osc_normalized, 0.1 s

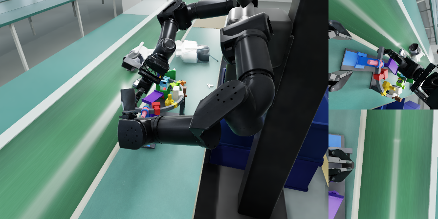R 426 109 184, 48 4 -88, 9 -100 1, 10. L 359 301 201, 26 -79 -55, -94 -33 3, 64. Camera 52 989 788, 21 -79 -57, -97 -26 0

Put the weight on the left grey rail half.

[0.005, 0.001, -0.014, 0.000, 0.000, 0.000, 1.00, 0.000, 0.000, 0.000, 0.000, 0.000, 0.000, -0.19]
